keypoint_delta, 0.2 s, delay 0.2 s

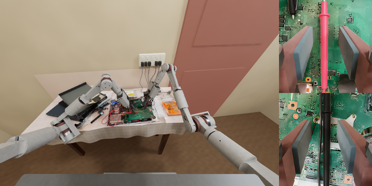R 37 537 501, -37 92 -11, -28 1 96, 28. L -43 532 444, 40 92 8, 17 1 -99, 28. Base. Head 0 39. Camera 579, 0 64 77, 100 0 0

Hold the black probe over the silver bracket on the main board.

R500504500498501505501500496 L500506500499500505501501496 B500500500
